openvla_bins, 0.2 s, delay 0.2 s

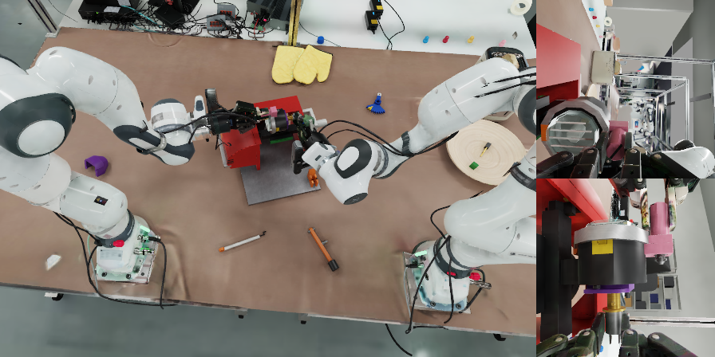R 97 -200 1075, -40 -73 55, -4 -58 -81, 18. L -12 -203 1020, 98 -19 11, 1 -50 -87, 18. Camera 1110, 1 -44 -90

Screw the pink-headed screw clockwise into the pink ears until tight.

127 128 128 134 126 129 0 128 128 128 128 128 128 0
